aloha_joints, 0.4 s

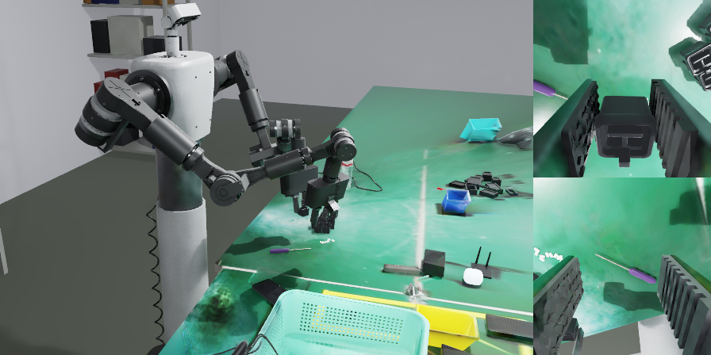R joints -39 96 71 -60 24 119 55, 552 -118 161, -22 11 -97, -48 -88 0, 42. L joints -117 -106 152 -95 -16 115 141, 443 41 113, 8 -5 -100, 53 85 -1, 29. Camera 950 -1675 877, -32 88 -34, 94 35 0
[-2.049, -1.844, 2.661, -1.652, -0.280, 2.010, 2.464, 0.36, -0.676, 1.673, 1.246, -1.048, 0.416, 2.081, 0.955, 0.53]

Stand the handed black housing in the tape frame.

[-2.110, -1.884, 2.698, -1.574, -0.340, 1.974, 2.507, 0.30, -0.736, 1.809, 1.355, -1.025, 0.456, 2.112, 1.165, 0.52]
